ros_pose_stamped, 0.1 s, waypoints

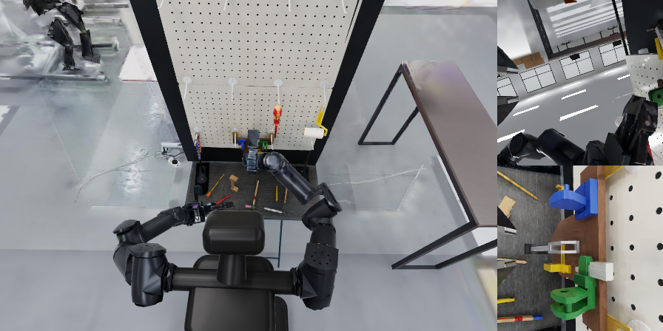R 575 -46 326, 56 0 -83, -2 -100 -1, 27. L 398 49 207, 15 -96 22, -33 16 93, 24. Camera -149 -43 1369, 55 1 -83, 3 -100 1
right_pose: {position: {x: 0.5745, y: -0.0459, z: 0.3260}, orientation: {x: -0.957, y: 0.011, z: -0.291, w: 0.004}}
right_gripper: {position: 0.0270}
left_pose: {position: {x: 0.3980, y: 0.0492, z: 0.2071}, orientation: {x: 0.623, y: -0.046, z: 0.178, w: 0.761}}
left_gripper: {position: 0.0236}

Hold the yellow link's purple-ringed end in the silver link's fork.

right_pose: {position: {x: 0.5519, y: -0.0631, z: 0.2748}, orientation: {x: -0.956, y: 0.004, z: -0.295, w: -0.002}}
right_gripper: {position: 0.0275}
left_pose: {position: {x: 0.3977, y: 0.0492, z: 0.2070}, orientation: {x: 0.623, y: -0.046, z: 0.178, w: 0.760}}
left_gripper: {position: 0.0240}
